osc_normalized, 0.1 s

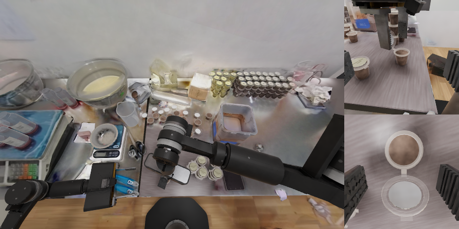R 360 57 65, 0 1 -100, 39 92 1, 63. L 332 191 89, 10 -98 -18, -99 -10 0, 80. Camera 293 46 631, 52 -1 -85, -1 -100 1

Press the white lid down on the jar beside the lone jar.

[0.028, -0.009, 0.006, 0.000, 0.000, 0.000, -0.60, 0.000, 0.000, 0.000, 0.000, 0.000, 0.000, -1.00]
